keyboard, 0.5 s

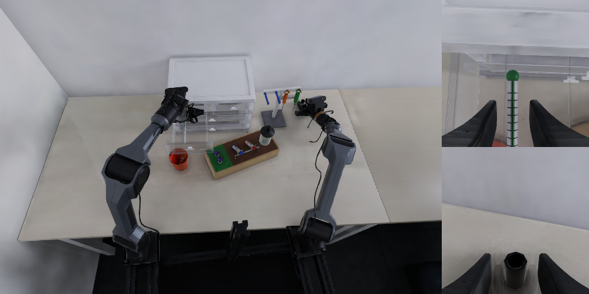R 419 969 816, -30 33 90, 95 0 32, 39. L -138 796 590, -3 90 44, 100 -1 9, 28. Camera 990, 1 87 50, 100 -1 0

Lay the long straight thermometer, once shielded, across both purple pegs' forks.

R> a1 f2 w2 L> f9 w3
